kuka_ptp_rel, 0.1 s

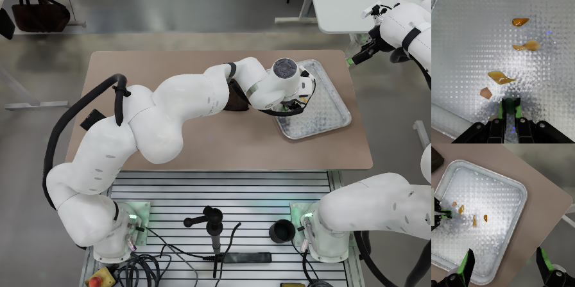R joints 20 -20 -33 -131 13 127 -60, 514 -486 233, 32 29 -90, 67 -74 0, 87. L joints -52 43 -6 -79 12 142 -16, 444 -279 23, 24 -25 -94, -73 -69 0, 14. Camera -164 10 971, 42 1 -91, 0 -100 -1

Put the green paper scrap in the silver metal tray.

R: GRIP(87.2)
L: GRIP(3.6)
